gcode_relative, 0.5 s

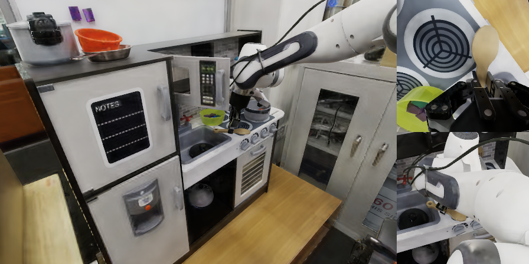R 746 -177 20, 16 15 -98, -70 71 0, 19. Camera 234 444 468, 66 -57 -50, -67 -74 -4

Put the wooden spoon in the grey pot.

G91 G1 X6.9 Y-37.8 Z65.7 A3.5 B-4.8 C-3.9 S0.0
